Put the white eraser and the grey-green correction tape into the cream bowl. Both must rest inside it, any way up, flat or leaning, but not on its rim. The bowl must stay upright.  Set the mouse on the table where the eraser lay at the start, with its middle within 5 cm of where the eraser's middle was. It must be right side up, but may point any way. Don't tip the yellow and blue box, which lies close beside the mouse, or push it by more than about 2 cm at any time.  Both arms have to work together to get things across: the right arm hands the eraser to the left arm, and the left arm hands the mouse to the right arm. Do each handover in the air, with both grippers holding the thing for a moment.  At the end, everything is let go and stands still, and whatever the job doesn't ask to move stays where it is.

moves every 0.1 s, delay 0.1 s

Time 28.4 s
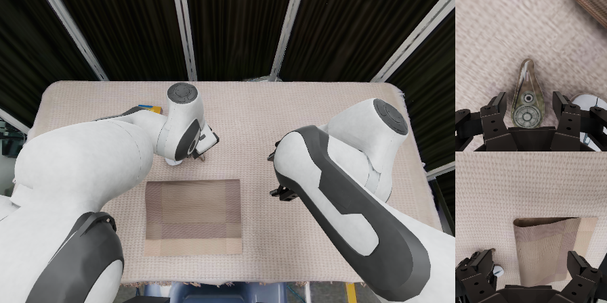C568 R532661297463593500499499400085e555547192 L478708335500600499422499437053e447572250

L500506501
L500504501
hold
hold
hold
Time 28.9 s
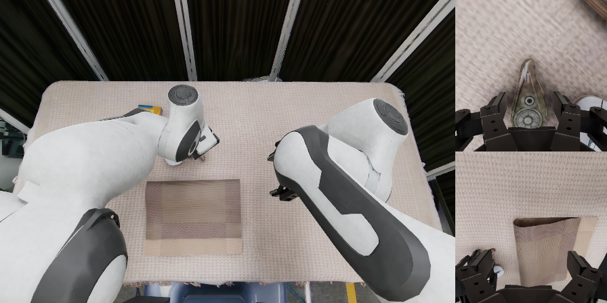C568 R532661297463593500499499400085e555547192 L478710336500600499422499437053e447573251

hold
L500500499500500500460
L500500499500500500460
L500500499500500500460
L500500500500500500461
L500500499500500500463
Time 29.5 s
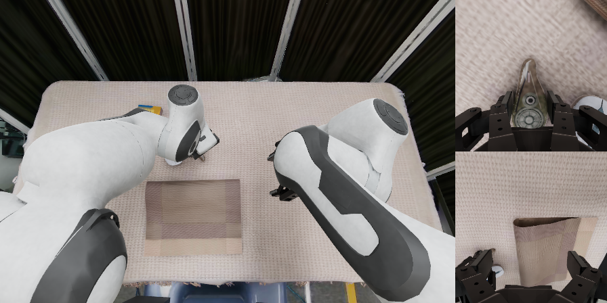C568 R532661297463593500499499400085e555547192 L478709336500600499422499437038e447573251

L500500500500500500463
L500500500500500500463
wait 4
L500492500
L500485500
L500469499
L499460498
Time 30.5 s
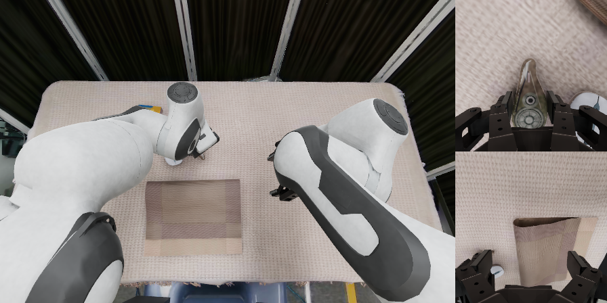C568 R532661297463593500499499400085e555547192 L478705336500600500422500437038e446571249

L489457495500496500490
L478460492499493500490
L456476485499486499490
L443487482500480499490
L435495479500478500490
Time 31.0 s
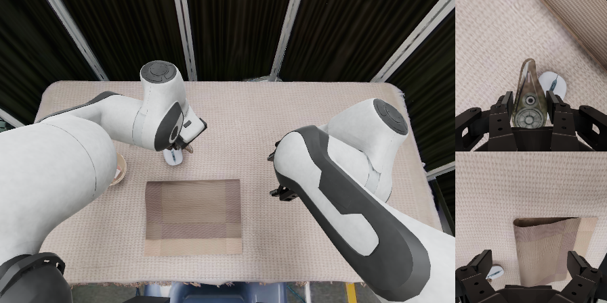C568 R532661297463593500499499400085e555547192 L465687333500600499433499426038e440560238

L439494480501478500490
L442491481500479499490
L440492481500479499490
L438499481500478499490
L439505482501478500490
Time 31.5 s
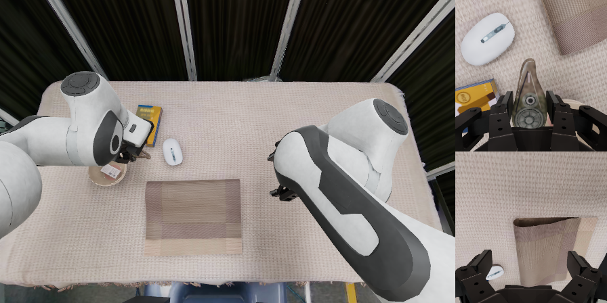C568 R532661297463593500499499400085e555547192 L432684323500600499469499405038e431554228

L450512484501481500490
L459516487500484500490
L476512493500490499490
L486509497500495500490
L496503500
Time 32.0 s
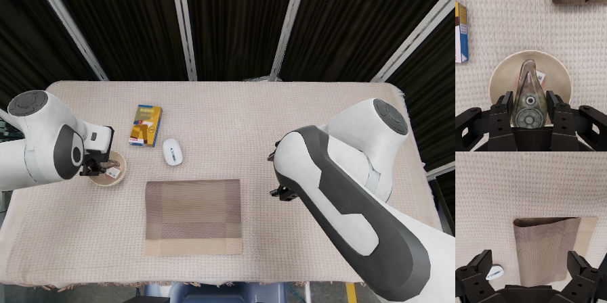C568 R532661297463593500499499400085e555547192 L409689316500600499497499400038e426554227

hold
hold
hold
L501509501
L501515501
L501518501
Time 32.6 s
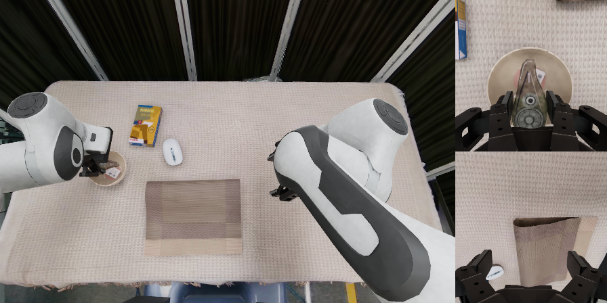C568 R532661297463593500499499400085e555547192 L409691316500600499498499400038e426554228

L501510501
L501505501
L501506500
L501509500
L500509500
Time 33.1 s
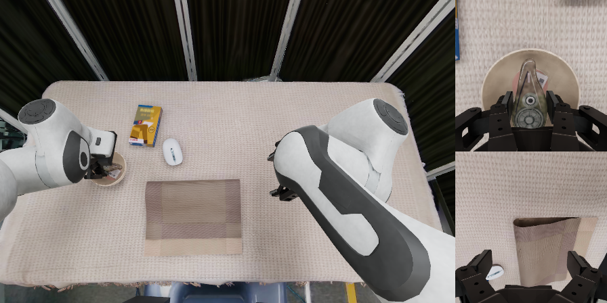C568 R532661297463593500499499400085e555547192 L409697316500600499498499400038e427556232

L500507501
L500506501
L501506501
L501503501
hold
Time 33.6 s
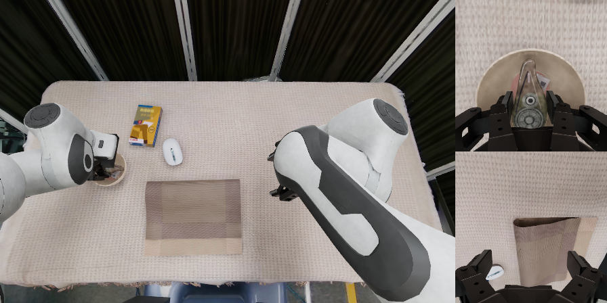C568 R532661297463593500499499400085e555547192 L409700316500600499498499400038e427558235

hold
hold
hold
L501499499500500499514
L501499499500500499514
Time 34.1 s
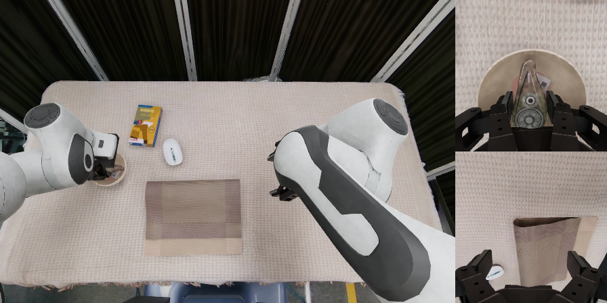C568 R532661297463593500499499400085e555547192 L409700317500600499498499400038e427558235

L500499499500500500514
L500499499500500500508
L500491499
L500483499
L503465499
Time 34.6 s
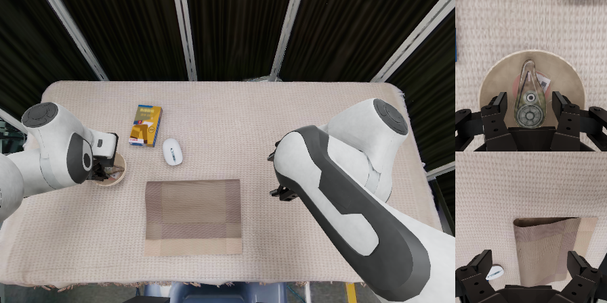C568 R532661297463593500499499400085e555547192 L409698317501600500498500400052e426557233

L505455499
L515464500502487499500
L521482501504475497500
L529502502505470497500
L533505503506468496500
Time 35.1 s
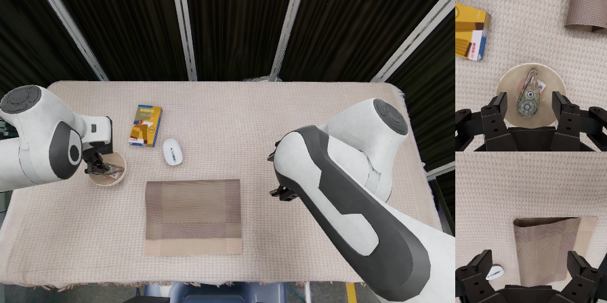C568 R532661297463593500499499400085e555547192 L416683317503600504522503403052e427551221

L535502504506468496500
L534502503506468496500
L533503503506468497500
L534504504506468497500
L532505503506468497500
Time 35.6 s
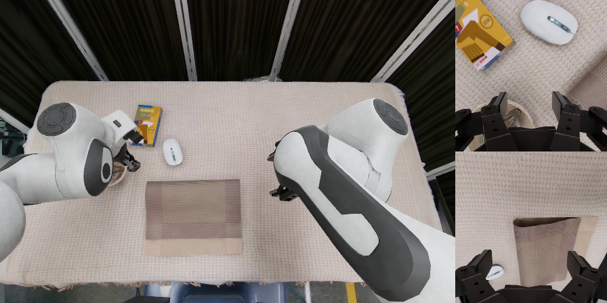C568 R532661297463593500499499400085e555547192 L434684320505598517574508433052e430551220

L531505505506468497500
L527507506506470497533
L517506504504482498533
L515506504503483499530
L509504503502485499521
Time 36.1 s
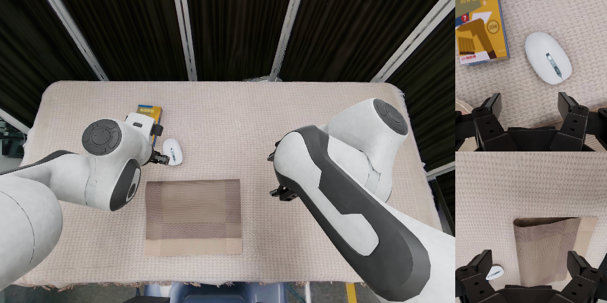C568 R532661297463593500499499400085e555547192 L447687322500596526597507476069e435552223

L518507506504482499512
L514507505503485498500
L517510507504482498500
L511506506503486498500
L515508507504485499500
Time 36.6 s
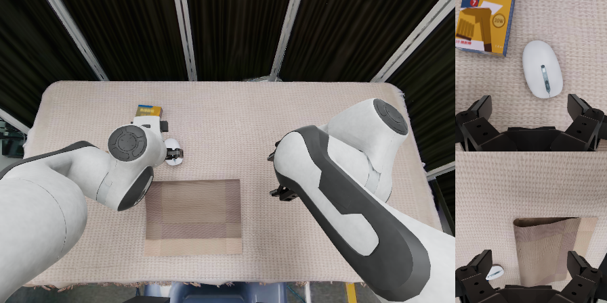C568 R532661297463593500499499400085e555547192 L455690324494595531600503509085e441555226

L515511507504480498500
L513509507503485499500
L511507505502491500500
L499501503501496500500
L498499501
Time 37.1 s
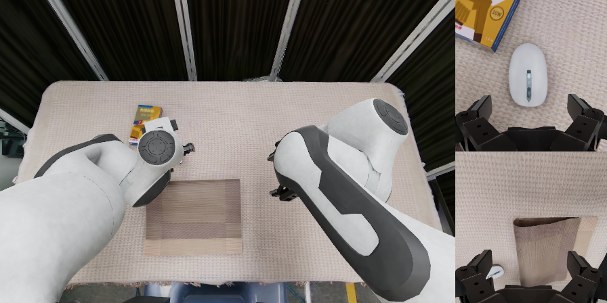C568 R532661297463593500499499400085e555547192 L460694327490594533595500531085e449558229

hold
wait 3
L500510503
L499521506500499500500
L499527509
L499523509
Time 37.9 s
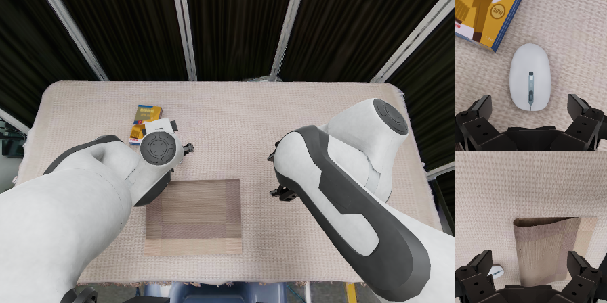C568 R532661297463593500499499400085e555547192 L460699328489594533595500532085e451560232

L499514507
L499507504
L499507503
L500508503
L499509504
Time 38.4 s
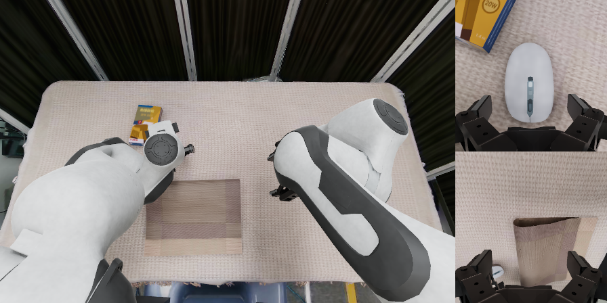C568 R532661297463593500499499400085e555547192 L459705330489594533595500532085e454565238

L499509504
L500507504
L499507503
L499507503
L500505502
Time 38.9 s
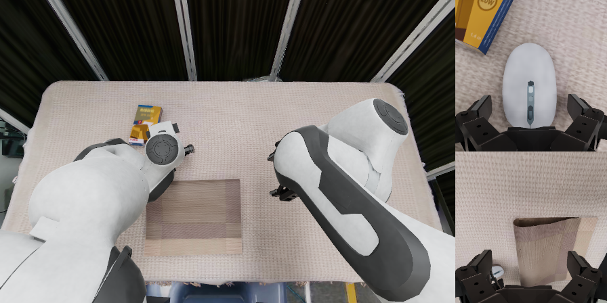C568 R532661297463593500499499400085e555547192 L459708331489594533595500532085e455567241

L500502502
hold
hold
hold
hold
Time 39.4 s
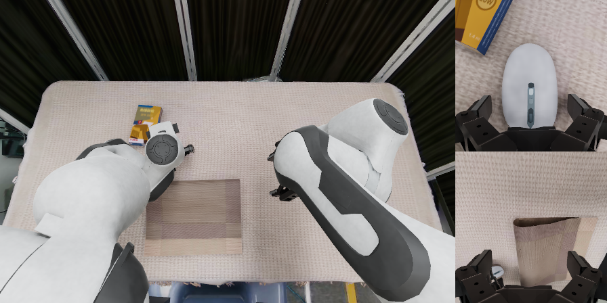C568 R532661297463593500499499400085e555547192 L459709332489594533595500532085e455568241

L500501500500500500460
L500501500500500500460
L500500500500500500460
L500500500500500500460
L500500500500500500460
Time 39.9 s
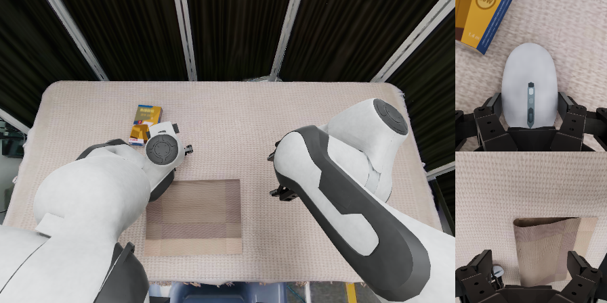C568 R532661297463593500499499400085e555547192 L459709332489594533595500532061e456568241

L500500500500500500460
L500500500500500500460
L500500500500500500460
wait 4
R498500502 L500493500
R496501503500498500500 L500486500
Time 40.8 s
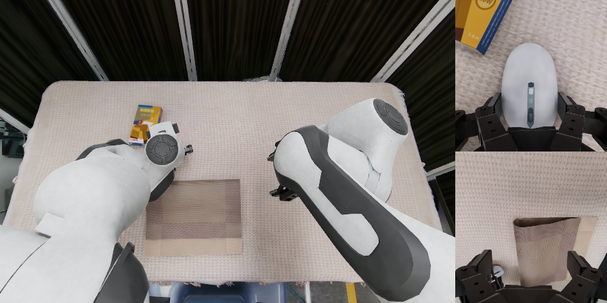C568 R532661297463593500499499400085e555547192 L459709332489594533595500532060e455567241

R492503507500496500500 L501470499
R489504510500495500500 L501461497
R488504511500494501500 L508462493500507500490
R489503510500494501500 L513469490500514501490
R490503509499495500500 L520481486500523500490
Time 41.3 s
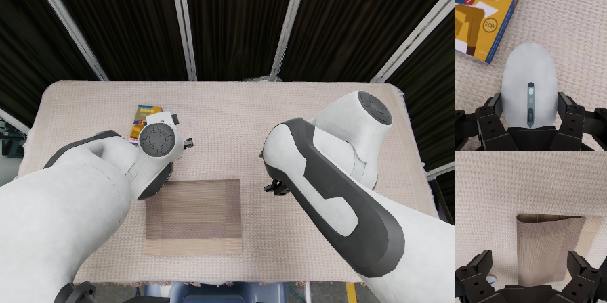C568 R528662301463593497508500400085e553547198 L462694331491594534597500525060e449559232

R489504509499495500500 L524485484499530500490
R488504509499494500500 L527488482500533499490
R490504510500494500500 L528489482500532499490
R490503510500494500500 L531490481500532499490
R489503510500494500500 L529490483499531499490
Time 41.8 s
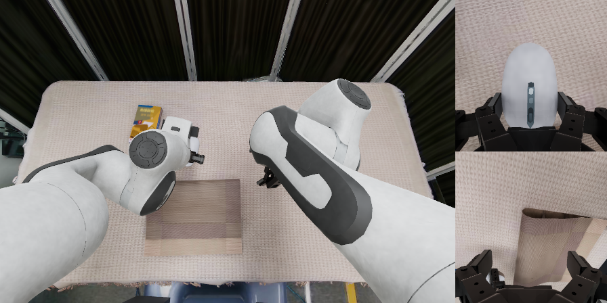C568 R523665305463593493518500402085e551549205 L476686322510594533595501470060e440554226

R493502506499497500500 L516493489499519499490
R494502506499497500500 L518492488499520500490
R492502506499495500500 L525490485500528500490
R488503510500494500500 L533487481499532499490
R488505511500494500500 L530487483500533499490
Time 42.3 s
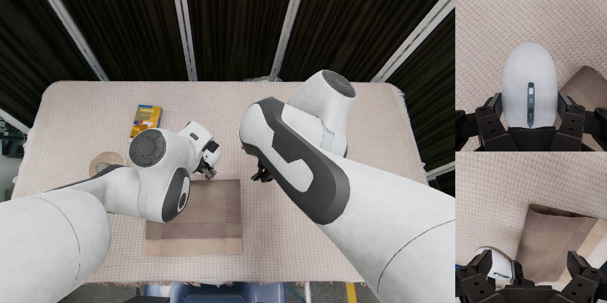C568 R518666309464593490526500403085e549550210 L488682314524594524570500429060e438552222

R492504508499495500500 L525490485500528499490
R493502507499496500500 L521491488500523499490
R495501505 L513494492499515500490
R497501503 L508495496499509500490
L502498499500504500490
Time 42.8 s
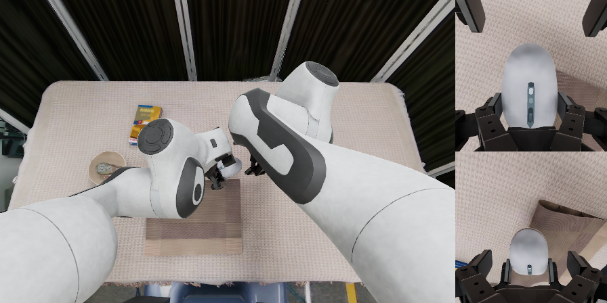C568 R514668312464593488533500405085e547552215 L500678308533594512535500406060e438551219

hold
hold
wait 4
R494505498
R489512496
R486516495500499500500
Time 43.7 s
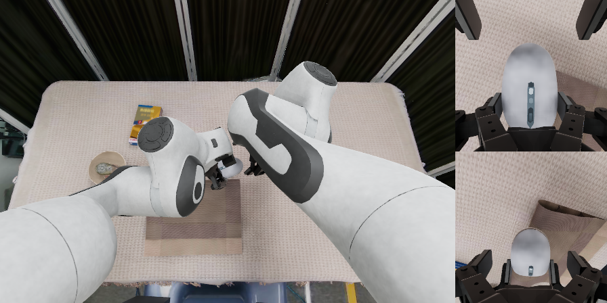C568 R513669312465593487533499406085e547552216 L500678307533594511533500406060e438551219

R489514497
R493509498
R497504499
R497506499
R497506500
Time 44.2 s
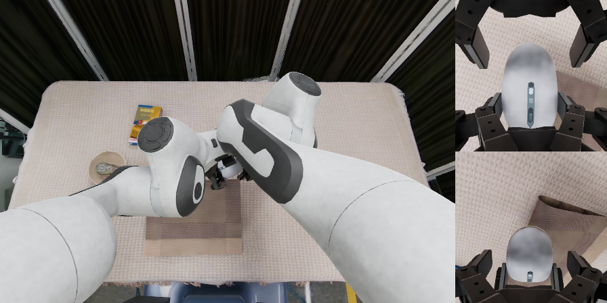C568 R509674310465593486534499406085e545554218 L500678307533594511533500406060e438551219

R496508499
R495508499
R496507499
R497506499
R498503499501500500460
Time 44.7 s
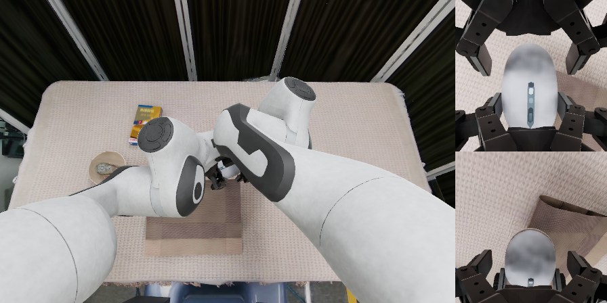C568 R508677310465593486534499406085e544554220 L500678307533594511533500406060e438551219

R498500500501500500460
R499499500501500501460
R500500499500500501460
R500500499500500501460
R500500500500500500460
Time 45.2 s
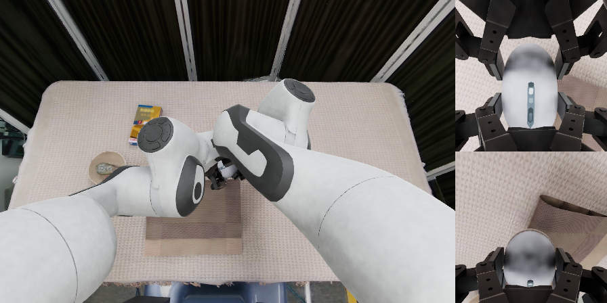C568 R507678310465593486534499406058e544554220 L500678307533594511533500406060e438551219

R500500500501500500460
R500500500501500500460
hold
hold
hold
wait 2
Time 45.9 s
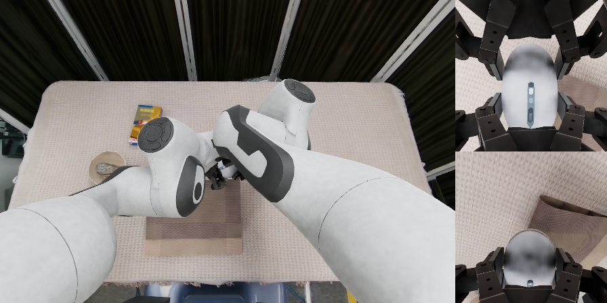C568 R507678310465593487534499406058e544554220 L500678307533594511533500406060e438551219

hold
hold
hold
L500499500500500500522
L500499500500500500522
L500499500500500500522
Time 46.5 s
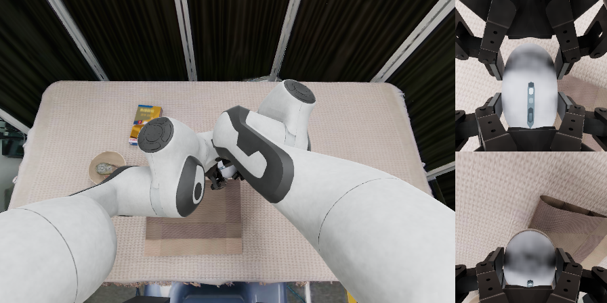C568 R507678310465593488534500406058e544554220 L500678307533594511533500406063e438551218

L499498500500500500515
R510499502 L497492499500500500509
R520499506 L494485498
R539502493 L484471495
R548506479 L476464492
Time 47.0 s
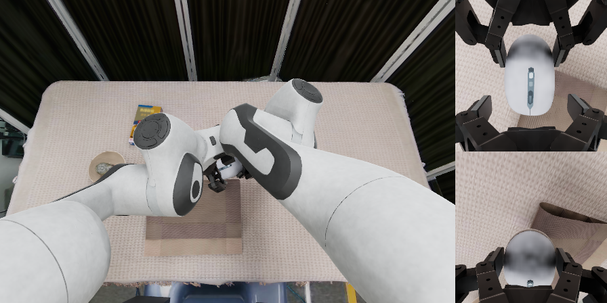C568 R513678311464593488533500406058e546554219 L498673307533594511533499406085e438550213

R543510458 L464466489
R534511450 L460474487
R526523452 L456483486
R527533459 L457483487
R522540475 L463483488
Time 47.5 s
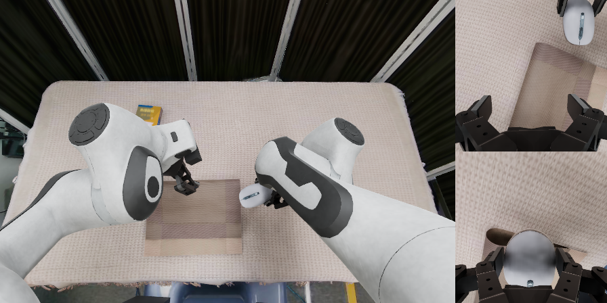C568 R532686290465593487534500406058e551550209 L479658301533594511533499406085e437547193

R515539485 L468485490
R506527495 L479492494
R504517497 L487496496
R501504500 L495500499
L497501500
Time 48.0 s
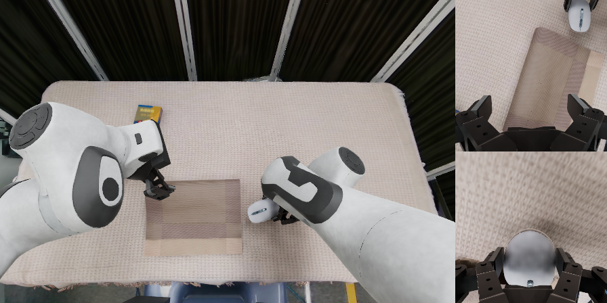C568 R538700284465593487534500406058e551552216 L468653298533594511533499406085e436548183

L498500500
L499501500
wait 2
R500507500
R500513500
R500515500
R500508501
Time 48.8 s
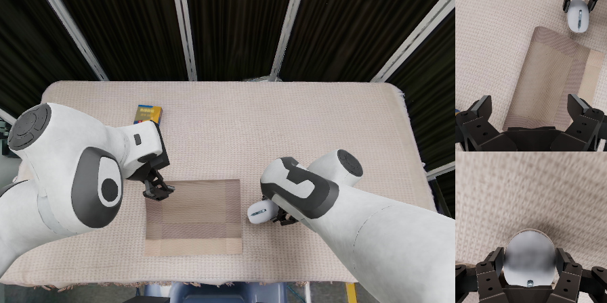C568 R538703283465593487534500406058e550553219 L467653298533594511533499406085e436548182

R500504502
R500505501
R500508500
R500508500
R500506501
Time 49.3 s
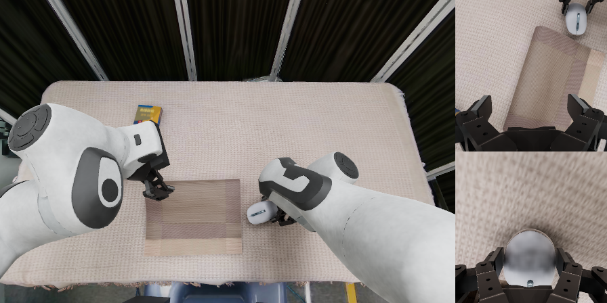C568 R538707283465593487534500406058e549555223 L467653298533594511533500406085e436548182

R500506501
R500504501
hold
hold
hold
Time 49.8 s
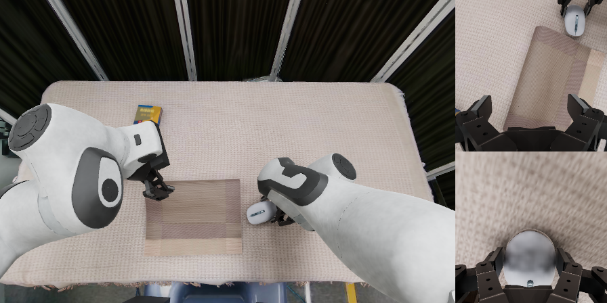C568 R538709284465593487534500406058e549556225 L467653298533594511533500406085e436548182

hold
R500499500500500500527
R500498500500500500527
R500498500500500500527
R501498499499500500521
R503492499499500500512
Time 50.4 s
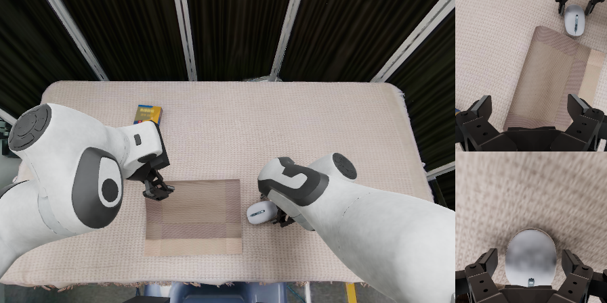C568 R538709284465593488534500406077e549556223 L467653298533594511533500406085e436548182

R505485500
R510469503
R513459502
R516453503
R515455502
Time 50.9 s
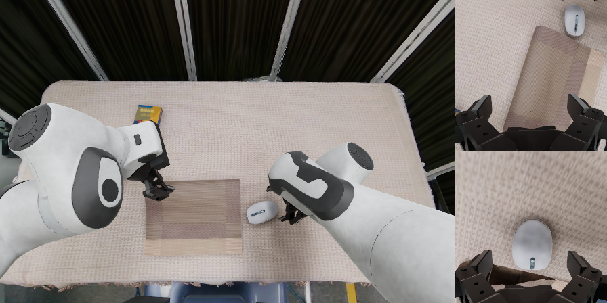C568 R542695286464593488534501406085e552552214 L467653298533594511533500406085e436548182

R513464501
R511469502
R507480501
R505487500
R502497498
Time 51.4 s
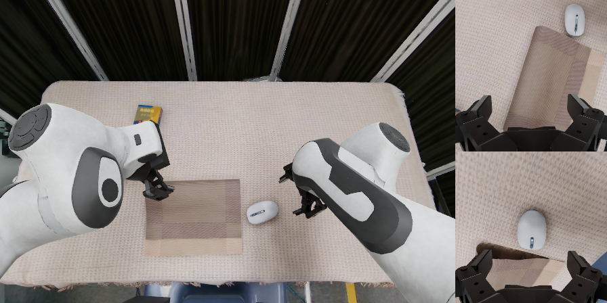C568 R547679288464593488534500406085e555548202 L467653298533594511533500406085e436548182

R501499498
hold
hold
hold
hold
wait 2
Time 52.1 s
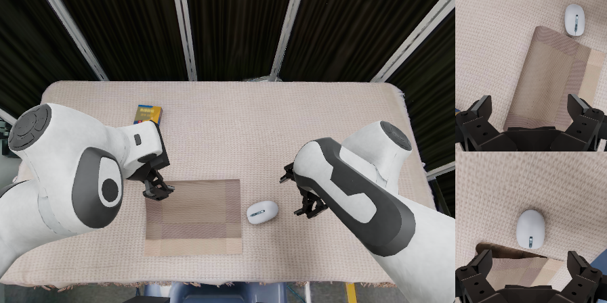C568 R547678287465593487534500406085e556548201 L467653298533594511533500406085e436548182

hold
hold
hold
hold
hold
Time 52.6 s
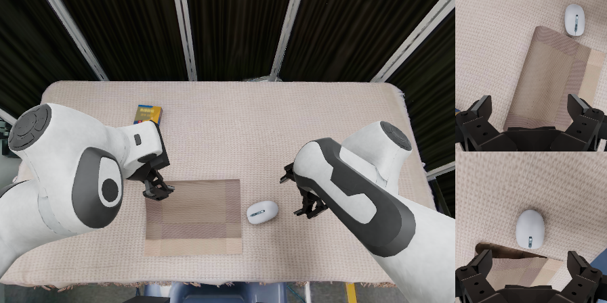C568 R547678287465593487534500406085e556548201 L467653298533594511533500406085e436548182

hold
hold
hold
hold
hold
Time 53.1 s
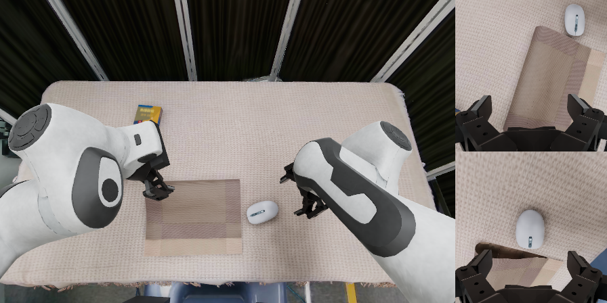C568 R547678287465593487534500406085e556548201 L467653298533594511533500406085e436548182

done
